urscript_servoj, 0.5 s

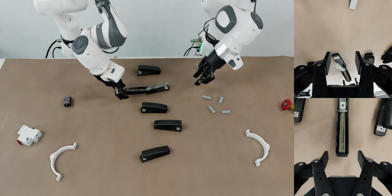R joints 10 2 20 -141 40 145 -106, 398 -106 41, -10 40 -91, 97 24 0, 66. L joints -12 -22 -9 -157 -47 139 -66, 375 223 96, 6 -46 -88, 99 -6 10, 47. Camera 1038 -34 891, -58 3 -81, 3 100 2
servoj([0.1803, 0.0353, 0.3431, -2.4663, 0.6982, 2.5353, -1.8447]) # right
rq_move(64) # right
servoj([-0.2082, -0.3798, -0.1500, -2.7464, -0.8152, 2.4179, -1.1602]) # left
rq_move(117) # left

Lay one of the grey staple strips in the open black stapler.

rq_move(62) # right
servoj([-0.0540, -0.1561, -0.2614, -2.6110, -0.3198, 2.4502, -1.3338]) # left
rq_move(125) # left
